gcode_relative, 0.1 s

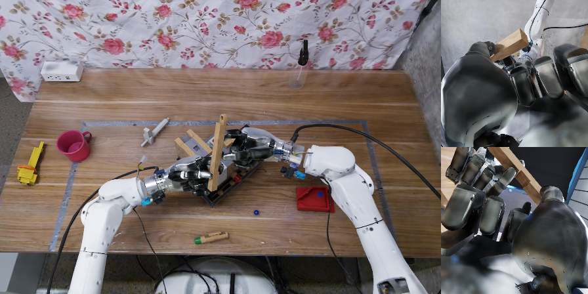R 487 -5 340, -50 79 34, -69 -61 39, 26, tips 1 -153 238, 3 -187 239, 9 -150 145, 31 -152 139, 49 -153 126. L 451 11 304, -41 -65 64, 46 -75 -48, 15, tips -30 159 223, -30 185 222, -17 159 128, 3 163 122, 21 171 111. Camera 109 -12 1041, 49 1 -87, 2 -100 0

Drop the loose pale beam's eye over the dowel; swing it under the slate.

T1 G91 G1 X-1.8 Y2.3 Z0.9 A0.0 B0.0 C0.0 S28.3
T2 G91 G1 X0.0 Y0.0 Z0.0 A0.0 B0.0 C0.0 S0.0
